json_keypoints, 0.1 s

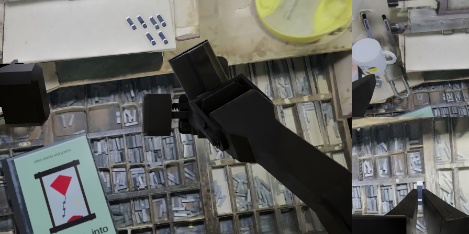R 378 -36 22, 40 15 -90, 1 -99 -16, 3. L 349 224 276, 76 -2 -65, -1 -100 2, 86. Camera 98 12 797, 33 -2 -94, -5 -100 0
{"right": {"points": [330.0, -54.8, 130.3, 378.0, -25.0, 23.8, 378.2, -47.6, 20.1]}, "left": {"points": [258.1, 226.7, 354.1, 348.9, 171.3, 277.4, 350.0, 277.2, 275.3]}}

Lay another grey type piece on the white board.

{"right": {"points": [334.7, -31.4, 185.7, 392.3, 5.5, 86.6, 397.7, -13.6, 84.6]}, "left": {"points": [257.9, 226.7, 354.1, 348.9, 171.3, 277.6, 350.0, 277.2, 275.5]}}
